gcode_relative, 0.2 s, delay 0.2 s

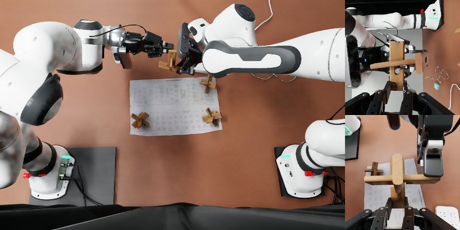R 319 -14 260, 0 48 -88, 100 -9 -5, 27. L 374 25 313, -18 -98 0, 1 0 -100, 27. Camera -165 29 1102, 33 -1 -94, -1 -100 1

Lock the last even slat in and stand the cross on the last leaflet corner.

T1 G91 G1 X0.1 Y-0.7 Z2.5 A-2.5 B-0.3 C0.0 S0.5
T2 G91 G1 X0.9 Y0.3 Z-0.1 A0.0 B0.0 C0.0 S0.3
